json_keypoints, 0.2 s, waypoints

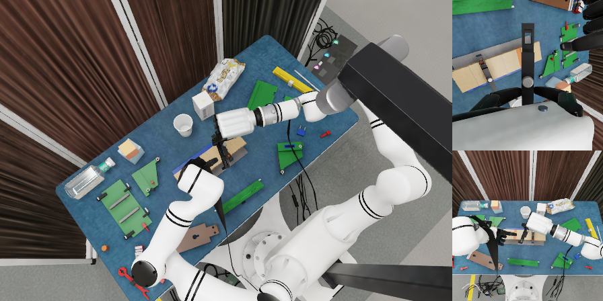R 427 -4 279, 12 46 -88, 22 85 48, 15, tips -10 80 127, -8 120 133, -15 88 81, -33 87 76, -52 92 73. L 381 60 297, 11 -90 -42, 31 44 -85, 34, tips -7 70 138, -6 126 145, 6 89 89, 23 90 84, 42 97 82. Camera 139 207 1201, 26 -21 -94, -64 -77 0
{"right": {"points": [412.2, -59.9, 384.4, 423.0, -19.2, 270.7, 430.8, 10.4, 287.4], "thumb": [-9.6, 80.5, 127.2], "index": [-8.1, 119.9, 132.9], "middle": [-15.0, 88.0, 80.7], "ring": [-32.9, 87.4, 75.9], "little": [-51.9, 92.2, 72.7]}, "left": {"points": [367.0, 168.1, 347.6, 389.0, 72.1, 273.9, 372.4, 48.4, 319.7], "thumb": [-7.3, 70.0, 138.0], "index": [-5.7, 126.2, 145.0], "middle": [5.6, 89.0, 88.8], "ring": [23.4, 90.3, 84.2], "little": [41.9, 97.1, 81.7]}}

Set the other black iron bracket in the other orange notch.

{"right": {"points": [463.1, -42.6, 394.6, 464.9, -5.8, 279.9, 468.8, 12.3, 287.5], "thumb": [-9.6, 80.3, 127.3], "index": [-8.1, 120.0, 133.0]}, "left": {"points": [359.7, 167.6, 357.2, 386.5, 70.4, 285.3, 375.7, 46.0, 340.2], "thumb": [-7.3, 71.0, 137.8], "index": [-5.6, 125.5, 144.8]}}
